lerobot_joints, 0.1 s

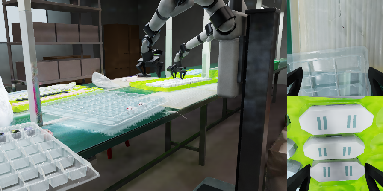R joints -59 31 -60 -32 -11 1 -65, 530 -407 34, -1 -7 -100, 98 -18 1, 71. L joints -55 89 -66 -130 17 21 -54, 330 214 142, 1 -34 -94, -100 -1 0, 90. Camera -451 1287 304, 60 -77 -20, -79 -61 -1
{"right_j1.pos": -59.1, "right_j2.pos": 30.8, "right_j3.pos": -60.0, "right_j4.pos": -32.1, "right_j5.pos": -11.3, "right_j6.pos": 1.3, "right_j7.pos": -64.8, "right_grip.pos": 79, "left_j1.pos": -55.5, "left_j2.pos": 88.6, "left_j3.pos": -66.2, "left_j4.pos": -130.2, "left_j5.pos": 16.8, "left_j6.pos": 20.5, "left_j7.pos": -54.1, "left_grip.pos": 99}

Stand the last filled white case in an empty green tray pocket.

{"right_j1.pos": -60.6, "right_j2.pos": 33.1, "right_j3.pos": -63.5, "right_j4.pos": -35.2, "right_j5.pos": -6.8, "right_j6.pos": 1.3, "right_j7.pos": -65.0, "right_grip.pos": 79, "left_j1.pos": -55.5, "left_j2.pos": 88.6, "left_j3.pos": -66.2, "left_j4.pos": -130.2, "left_j5.pos": 16.8, "left_j6.pos": 20.5, "left_j7.pos": -54.1, "left_grip.pos": 100}
